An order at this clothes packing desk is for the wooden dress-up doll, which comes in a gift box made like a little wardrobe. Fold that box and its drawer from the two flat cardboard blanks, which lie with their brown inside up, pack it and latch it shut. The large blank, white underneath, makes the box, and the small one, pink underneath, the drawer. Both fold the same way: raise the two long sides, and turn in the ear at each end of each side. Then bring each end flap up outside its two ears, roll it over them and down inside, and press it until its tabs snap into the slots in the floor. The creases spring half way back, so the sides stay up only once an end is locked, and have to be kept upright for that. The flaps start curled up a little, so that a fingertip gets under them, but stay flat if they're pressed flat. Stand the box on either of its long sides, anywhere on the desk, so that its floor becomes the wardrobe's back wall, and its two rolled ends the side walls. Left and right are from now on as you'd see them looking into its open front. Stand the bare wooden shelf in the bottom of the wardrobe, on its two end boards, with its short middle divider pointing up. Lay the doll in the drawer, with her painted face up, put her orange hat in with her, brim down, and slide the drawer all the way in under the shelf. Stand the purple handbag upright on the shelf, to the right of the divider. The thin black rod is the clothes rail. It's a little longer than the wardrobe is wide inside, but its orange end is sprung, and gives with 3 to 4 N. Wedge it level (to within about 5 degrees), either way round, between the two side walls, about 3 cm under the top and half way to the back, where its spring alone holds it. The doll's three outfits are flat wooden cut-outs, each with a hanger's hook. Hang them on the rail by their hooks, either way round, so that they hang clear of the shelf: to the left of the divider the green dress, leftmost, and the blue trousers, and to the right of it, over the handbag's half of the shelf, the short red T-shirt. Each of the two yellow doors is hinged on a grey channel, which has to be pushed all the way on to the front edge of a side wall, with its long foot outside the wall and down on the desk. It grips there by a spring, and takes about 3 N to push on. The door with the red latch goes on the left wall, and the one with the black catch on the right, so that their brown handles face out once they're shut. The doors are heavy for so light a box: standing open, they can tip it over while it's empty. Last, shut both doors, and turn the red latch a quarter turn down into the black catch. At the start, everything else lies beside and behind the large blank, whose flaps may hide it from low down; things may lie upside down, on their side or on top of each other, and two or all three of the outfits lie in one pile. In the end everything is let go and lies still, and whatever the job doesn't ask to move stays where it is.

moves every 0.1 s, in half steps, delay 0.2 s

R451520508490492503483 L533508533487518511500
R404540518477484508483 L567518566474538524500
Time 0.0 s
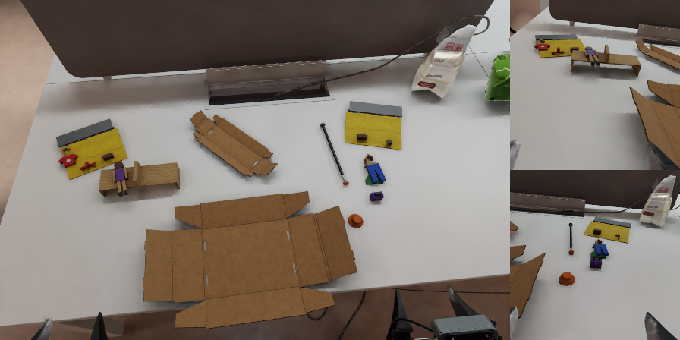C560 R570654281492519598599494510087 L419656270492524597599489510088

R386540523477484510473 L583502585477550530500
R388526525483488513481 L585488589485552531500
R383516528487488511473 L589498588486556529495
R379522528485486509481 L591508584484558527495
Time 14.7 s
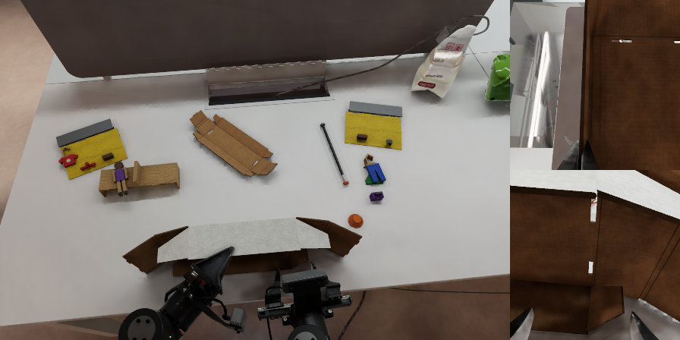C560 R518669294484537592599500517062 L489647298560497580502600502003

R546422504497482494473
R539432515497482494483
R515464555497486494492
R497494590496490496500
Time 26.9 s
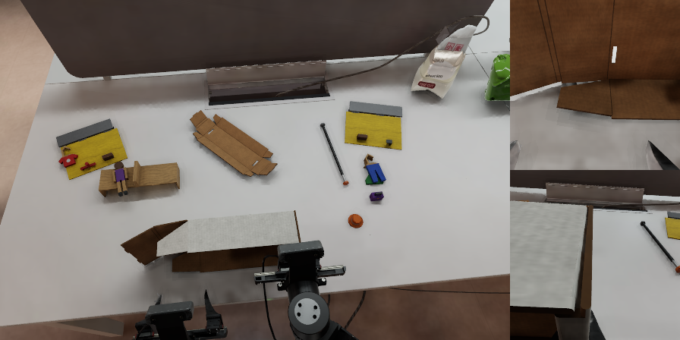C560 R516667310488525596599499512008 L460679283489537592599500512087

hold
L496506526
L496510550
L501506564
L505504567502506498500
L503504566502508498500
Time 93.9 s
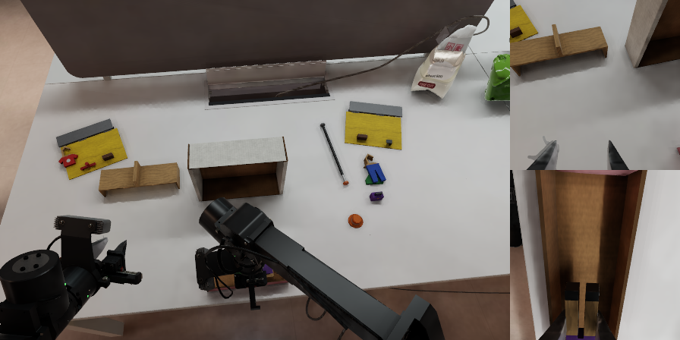C560 R497683290504600497488503599019 L433650300509564576599501488033

R498518506
R500520504
R500522504
R500524504
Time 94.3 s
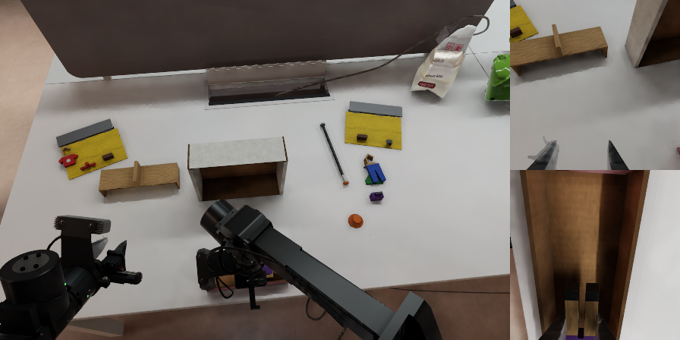C560 R497686291504600497489503599019 L433650300509564576599501488033

R500516504498500498514
R500512502498498498508
R500508502
R500506502
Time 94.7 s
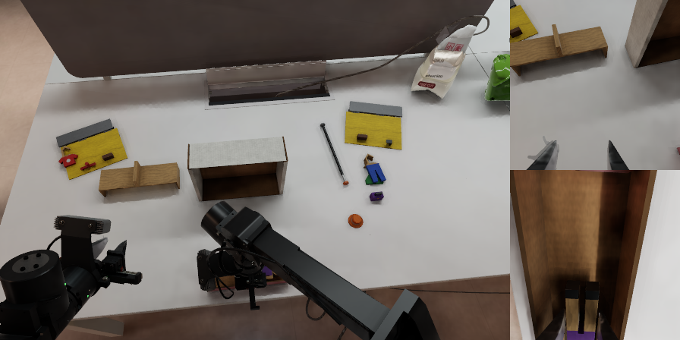C560 R497688291504600497489504599025 L433650300509564576599501488033

R500506502
R500506502
R500506502
hold
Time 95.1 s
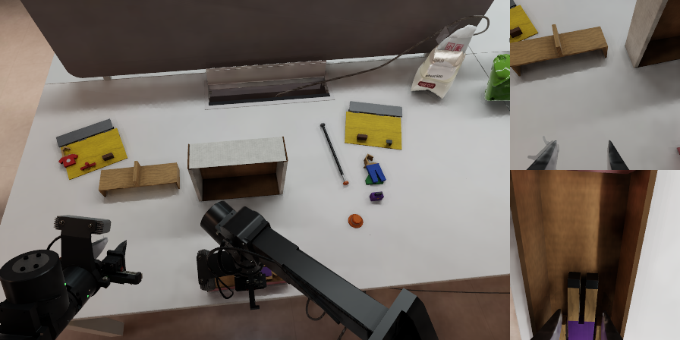C560 R497688291505600497488504599027 L433650300509564576599501488033

hold
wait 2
R502460498
R504418498500502502500
R531426511509522509500
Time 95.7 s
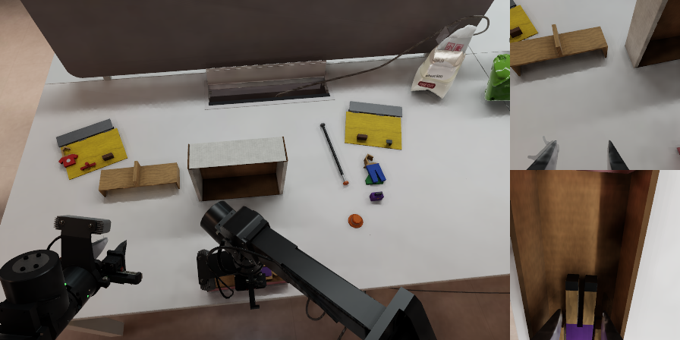C560 R497688291505600496488504599027 L433650300509564576599501488033

R561454519515542515500
R579486537522560522505
R584498549526570526505
R584500553530572529506
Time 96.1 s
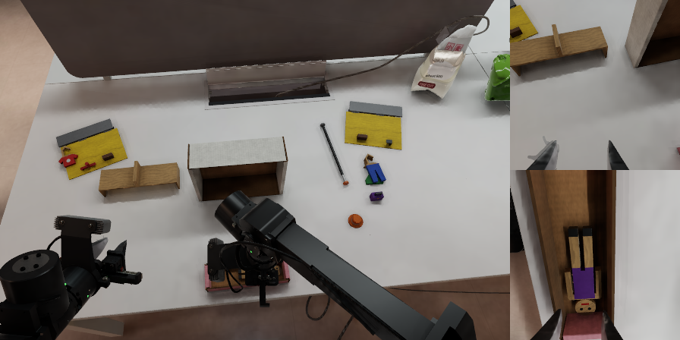C560 R505678292500600501503499600028 L433650300509564576599501488033

R582498553532572531500
R584498553531572533505
R584496553531570535500
R586494553533570535505
